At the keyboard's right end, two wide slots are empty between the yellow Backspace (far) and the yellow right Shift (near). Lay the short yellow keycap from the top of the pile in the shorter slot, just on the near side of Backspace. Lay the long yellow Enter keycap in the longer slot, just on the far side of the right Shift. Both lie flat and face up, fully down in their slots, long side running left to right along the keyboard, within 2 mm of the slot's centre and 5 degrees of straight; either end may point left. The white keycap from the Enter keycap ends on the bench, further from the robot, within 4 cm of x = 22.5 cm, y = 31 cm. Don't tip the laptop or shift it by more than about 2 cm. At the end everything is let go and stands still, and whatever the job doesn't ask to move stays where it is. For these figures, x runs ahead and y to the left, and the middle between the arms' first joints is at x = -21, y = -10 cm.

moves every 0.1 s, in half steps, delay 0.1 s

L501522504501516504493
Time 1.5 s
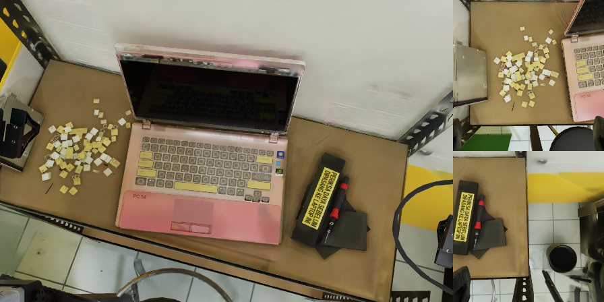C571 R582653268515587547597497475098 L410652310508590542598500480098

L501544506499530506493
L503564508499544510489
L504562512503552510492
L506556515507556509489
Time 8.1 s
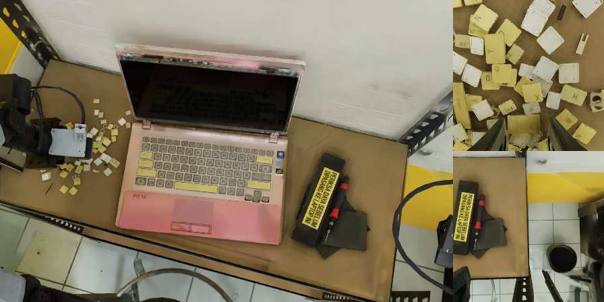C571 R582653268515587547597497475098 L406722321521597514503514401032

L505500505
L505500505
L504500503
L504500503
L504500503
L504500503
L504500503
L504500503
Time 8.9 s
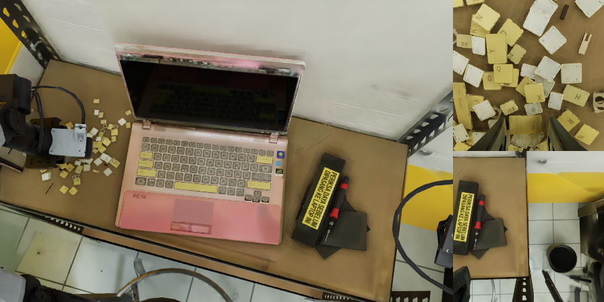C571 R582653268515587547597497475098 L406722321521597515504514401032

L504500503
hold
hold
hold
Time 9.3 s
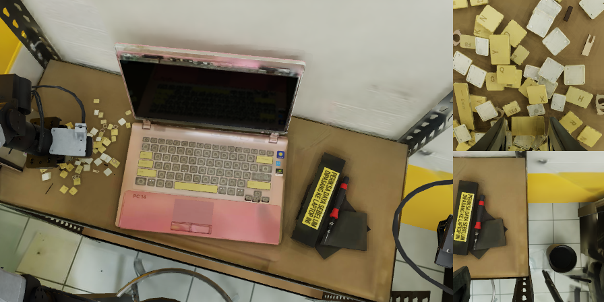C571 R582653268515587547597497475098 L406722322521596516504515401032

hold
L502506500500498502500
L500512500
L498516500
L498510502
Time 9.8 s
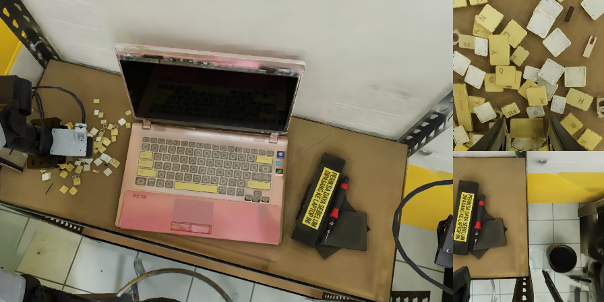C571 R582653268515587547597497475098 L406723321522596516505515401032

L499506504
L498502502
L498502502
hold
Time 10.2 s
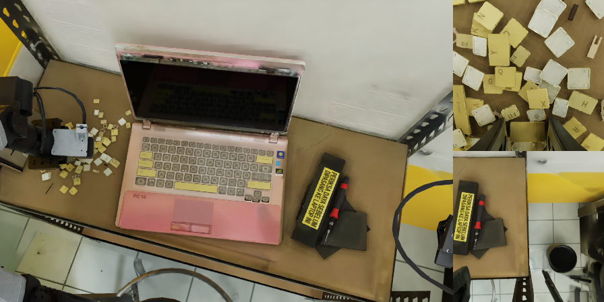C571 R582653268515587547597497475098 L406724322521596516506515401032

hold
L498500500498500502495
L498500500498500502495
L498500500498500502492
L498498500500500502492
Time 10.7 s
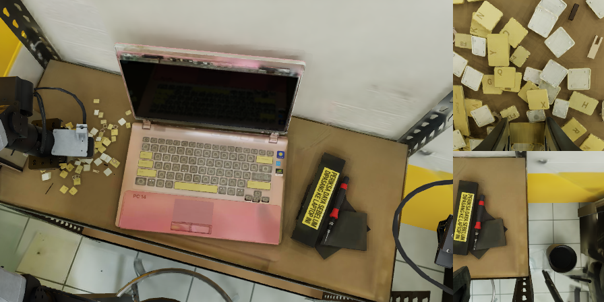C571 R582653268515587547597497475098 L406724322522596516506515401025

L498498500500500502492
L498498500500500502494
L498498500500500502495
L498498500500500502495
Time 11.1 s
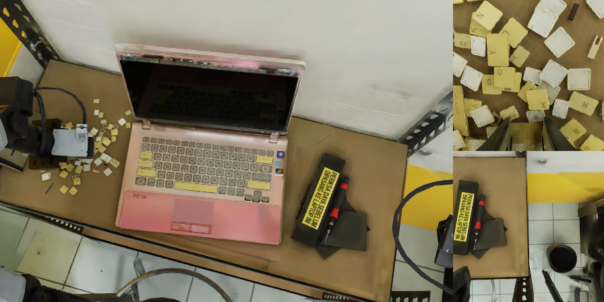C571 R582653268515587547597497475098 L406724322522596516506515401024

L498498500500500502506
hold
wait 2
L498462502
L497424504
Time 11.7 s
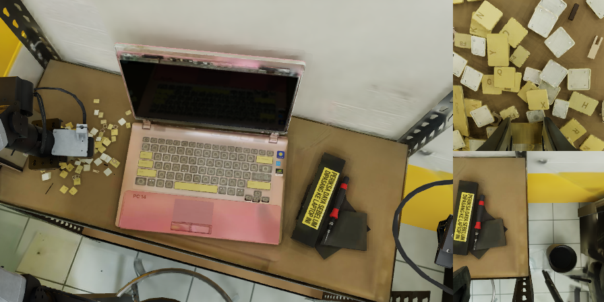C571 R582653268515587547597497475098 L406724321521597515506514401024

L515384508502494498500
L532358510507486495500
L560388498507476491500
L579430486504468487500
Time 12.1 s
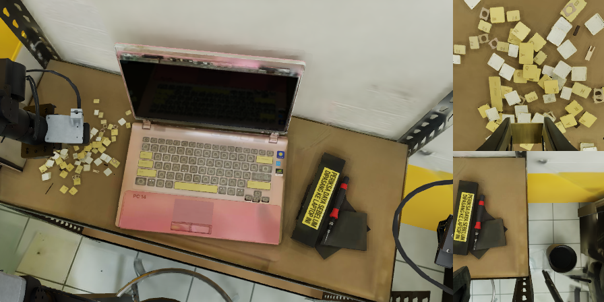C571 R582653268515587547597497475098 L410707325521596520510518402024

L576468482500466486500
L577484488502460484500
L576486498508456483500
L569484507512458486500
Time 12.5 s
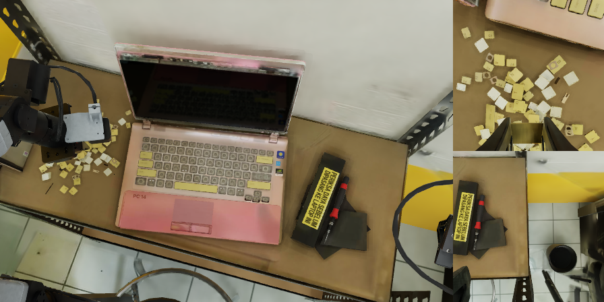C571 R582653268515587547597497475098 L422705320523595520523515404024

L574480515516456486500
L575478519518452484500
L569480519518456484500
L571478521518454484500
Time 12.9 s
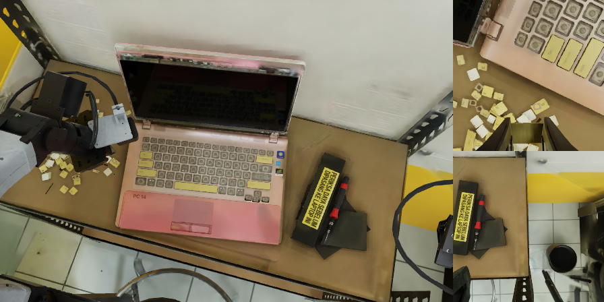C571 R582653268515587547597497475098 L435705318523594526540515410024

L576476524520452483500
L571476521520456483500
L573476521520454481500
L574476525520452481500
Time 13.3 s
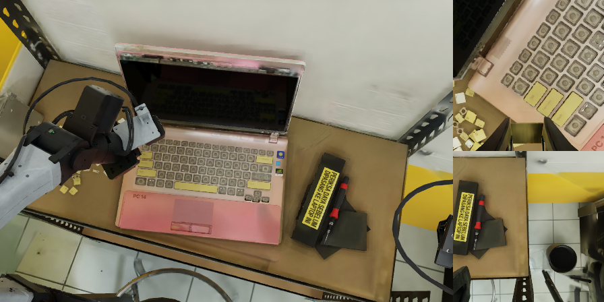C571 R582653268515587547597497475098 L449705317522591535557517420024

L568478525520456483500
L574482525518454482500
L578482528518450482500
L575478531518454482500
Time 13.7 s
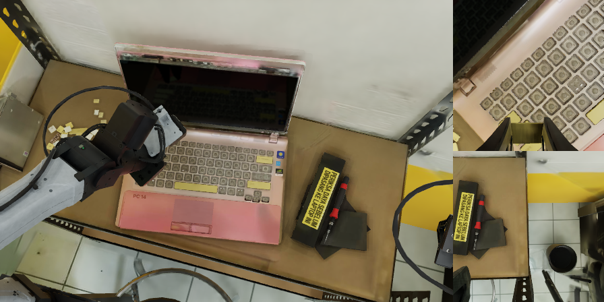C571 R582653268515587547597497475098 L461705315519589542571516432024

L581470534521454479500
L583468536523452479500
L577472532522456481500
L580474528520454479500
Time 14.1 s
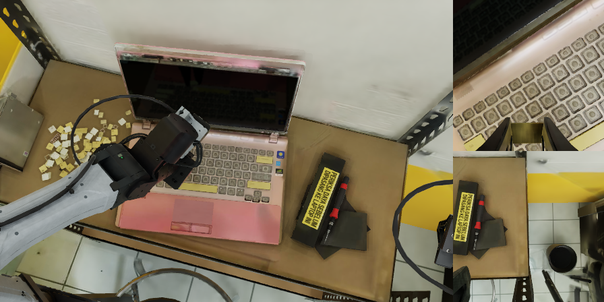C571 R582653268515587547597497475098 L475705316516585549583516446024

L580474528520452479500
L572474527520454481500
L573478521518454482500
L571482517518452484500
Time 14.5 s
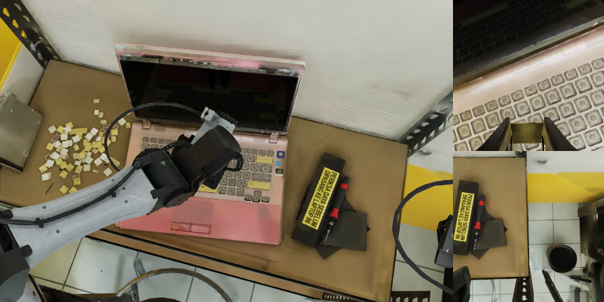C571 R582653268515587547597497475098 L487704317513582556591512461024

L565482518516456484500
L566492512516458486500
L562498508515458488500
L558500509515462490500
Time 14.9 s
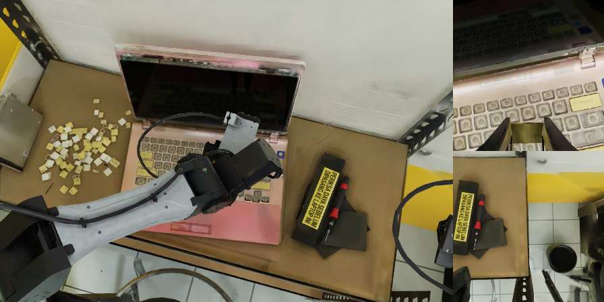C571 R582653268515587547597497475098 L502704317507578562598506481024

L545512502511470493500
L528516498510476497500
L518516500510482497500
L518512502510486499500
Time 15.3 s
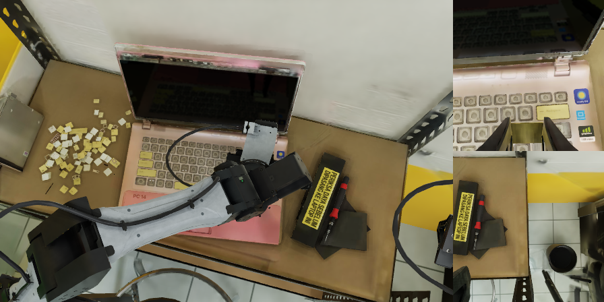C571 R582653268515587547597497475098 L509707315503577564599504490024

L511504507510490499500
L513500508510492499500
L509500509508494499500
L513504506508496499500
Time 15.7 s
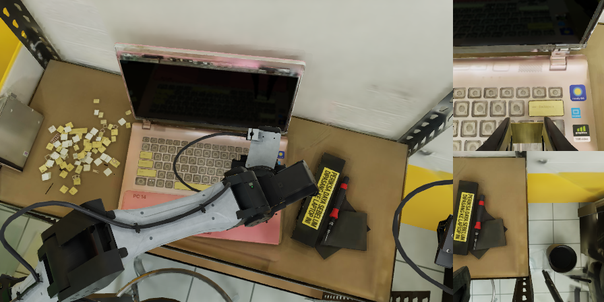C571 R582653268515587547597497475098 L511710314502577564600503494024

L513508504508498501500
L515508504508498501500
L517506506508498499500
L513500508510496499500
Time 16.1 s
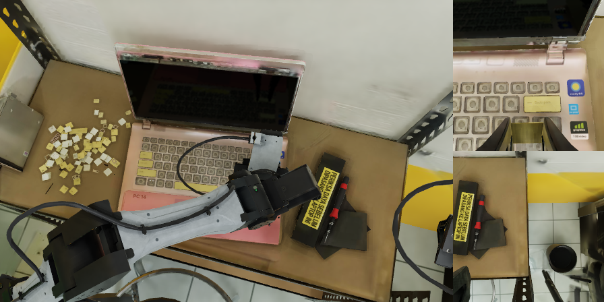C571 R582653268515587547597497475098 L512712313501577564600504494024

L509496511510496499500
L508492513510496499500
L508490513510496499500
L506492513510498499500
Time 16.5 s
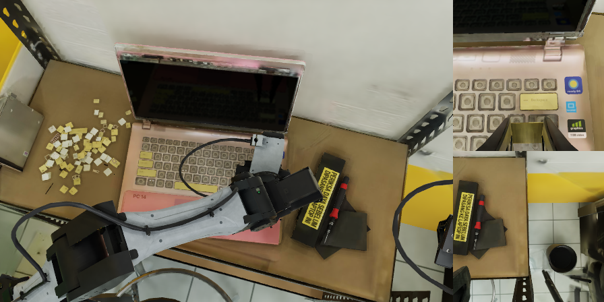C571 R582653268515587547597497475098 L513713312501577564600503494024

L506492513508498499500
L506494511508498499500
L506494511508498499500
L506494511508498499500
L506494511508498499500
L506494511508498499500
L506494511508498499500
L505496509506498499500
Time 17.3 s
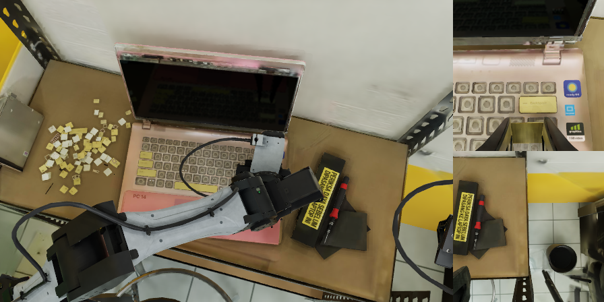C571 R582653268515587547597497475098 L513712313501575566600503495024

L505496505
L502496504
L502496504
L502496504
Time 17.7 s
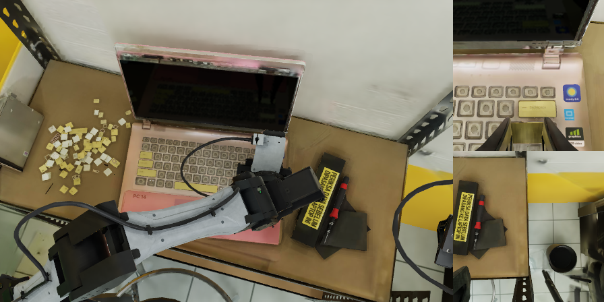C571 R582653268515587547597497475098 L513712314500574567600503496024

L502496502
L502496502
L502496502
L502496502
L502496502
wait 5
L506512499
L510518497
L512524496
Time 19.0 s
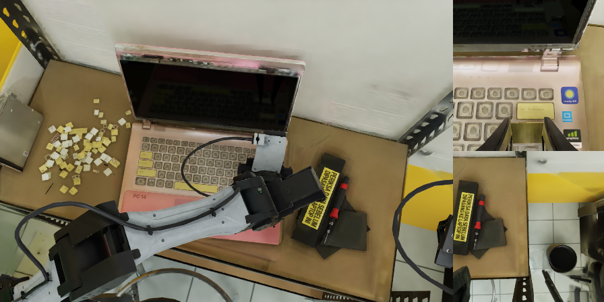C571 R582653268515587547597497475098 L514712314501574567600503496024

L509522495
L508514497
L506510499500500500500
L506510501
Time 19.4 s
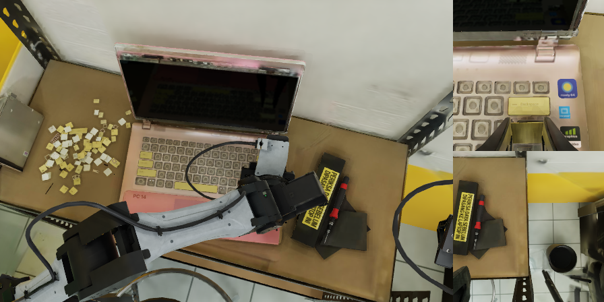C571 R582653268515587547597497475098 L515716313500574567600504495024

L504516501
L502516500
L500512500
L500506498
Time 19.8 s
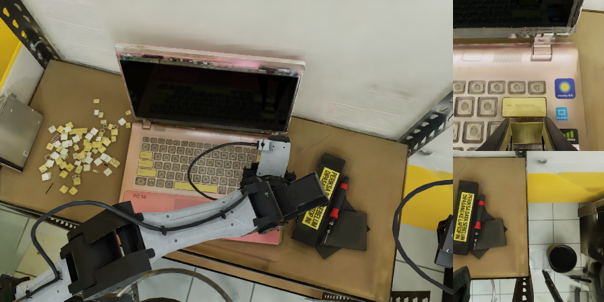C571 R582653268515587547597497475098 L516718313500574567600504495024

hold
L498504498
L498504498
L496504499
L498504498
L498504498
L496504499
L496504499
L496504499
L496504499
L496504499
L496504499
L496504499
L496504499
L496504499
L496504499
L496504499
L496504499
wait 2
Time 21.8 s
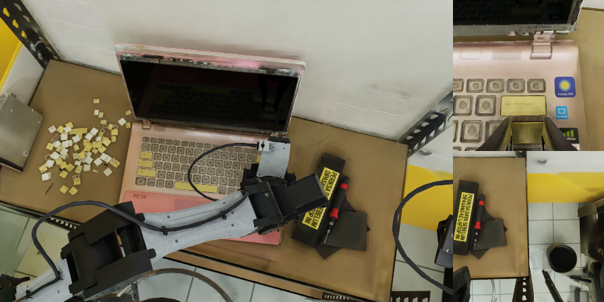C571 R582653268515587547597497475098 L516718313500574567600504495024

hold
hold
L502500500
L504502498
L504502498
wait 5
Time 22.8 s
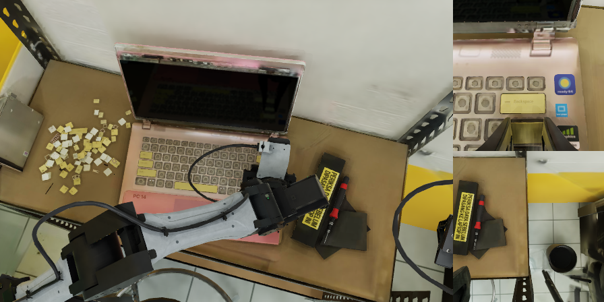C571 R582653268515587547597497475098 L516719312500574567600504495024

hold
L502496502
L502496502
L502496504
L503498508
L503498508
L503498506
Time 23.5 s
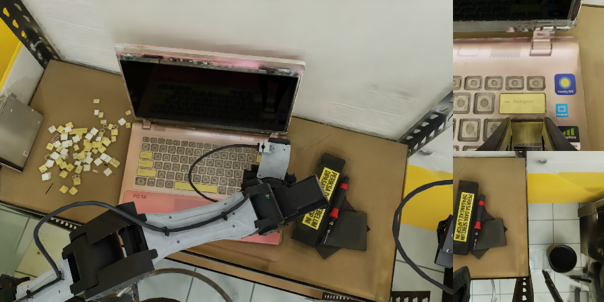C571 R582653268515587547597497475098 L516719313500574567600504495024

L501498506
L501498506
L501498506
L501498504
L501498506
L501498506
L501498504
L501498504
L501498504
L501498504
L501498504
L501498504
hold
hold
hold
hold
hold
L498498500
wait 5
L496498499
L496498499
L496498499
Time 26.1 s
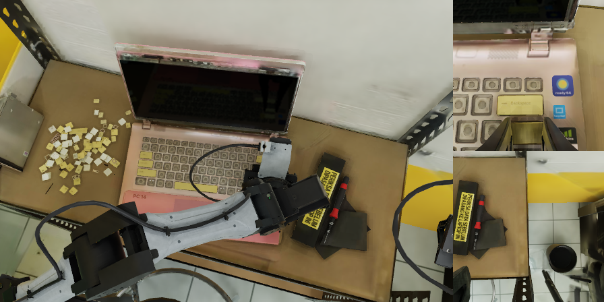C571 R582653268515587547597497475098 L517719313500574567600504495024

L496498499
L496498499
L496498497
L496498499
L496498499
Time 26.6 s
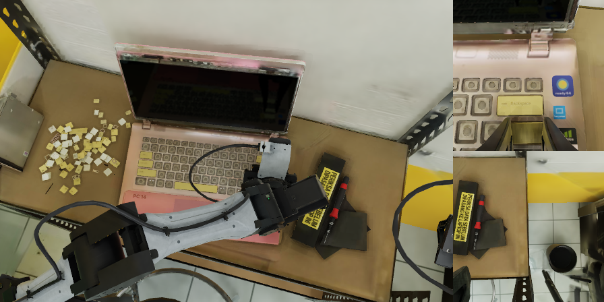C571 R582653268515587547597497475098 L517719313501574567600503495024

L496498497
L496498499
L496498497
L496498497
L496498499
L496498499
L496498499
L496498499
L496498497
L496498497
L496498499
L496498499
L496498499
L496498499
L496498497
L496498497
L496498499
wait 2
L498498498498500500515
L498498498498500500515
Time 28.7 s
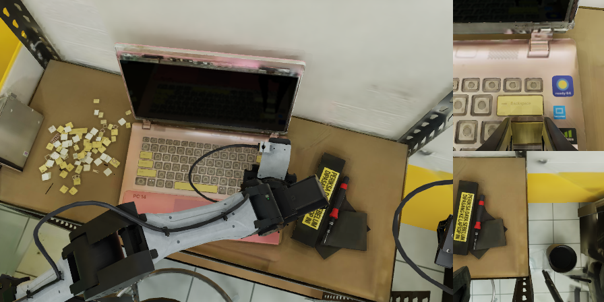C571 R582653268515587547597497475098 L516719313501574568600504495027

L498498498498500500510
hold
hold
hold
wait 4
